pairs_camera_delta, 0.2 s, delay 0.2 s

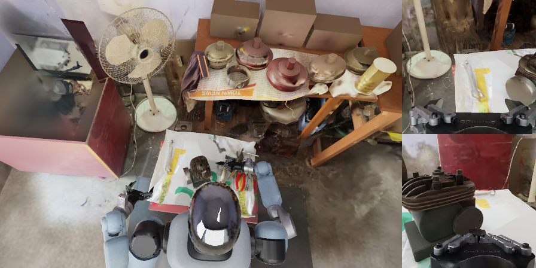R 101 187 1494, -90 -7 44, 30 -82 48, 0. L -302 268 1259, 24 -37 90, 96 25 -15, 104. Camera 1472, 2 -50 -87

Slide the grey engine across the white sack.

R: position x=-11 y=+4 z=+9 rotation rx=+0.0 ry=-0.6 rz=-1.0
